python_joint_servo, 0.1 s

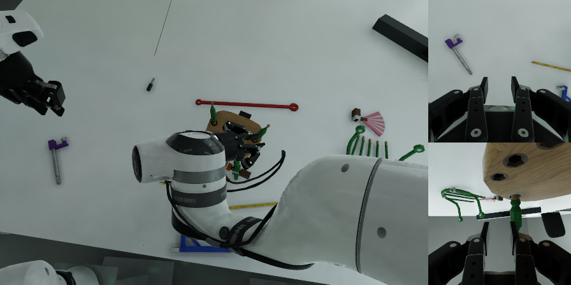R joints 35 19 26 -108 -59 86 -38, 447 -75 186, 49 -71 -51, 84 54 7, 28. L joints 25 -34 -21 -130 -11 99 10, 391 417 312, 0 0 -100, 5 -100 0, 38. Camera 140 8 756, 45 5 -89, 14 -99 1
right.servo_j([0.609, 0.328, 0.453, -1.882, -1.036, 1.502, -0.671])
right.gripper.move(0.028)
left.servo_j([0.433, -0.594, -0.361, -2.277, -0.198, 1.728, 0.171])
left.gripper.move(0.038)

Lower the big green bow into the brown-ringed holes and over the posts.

right.servo_j([0.535, 0.188, 0.454, -2.008, -0.901, 1.584, -0.619])
left.gripper.move(0.037)
